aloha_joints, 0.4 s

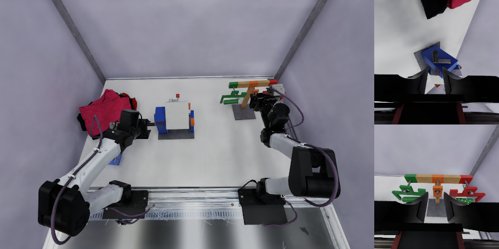R joints -5 80 31 50 -8 0, 424 -313 218, 100 6 3, 6 -100 0, 42. L joints -16 65 42 -28 -11 -103, 307 212 142, 65 1 -76, 76 1 65, 40. Camera -114 14 860, 51 1 -86, -1 -100 -2
[-0.283, 1.139, 0.732, -0.482, -0.197, -1.789, 0.47, -0.082, 1.403, 0.545, 0.876, -0.142, 0.001, 0.50]

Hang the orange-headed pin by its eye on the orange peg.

[-0.283, 1.139, 0.732, -0.482, -0.197, -1.789, 0.47, -0.099, 1.329, 0.473, 0.839, -0.152, 0.000, 0.49]
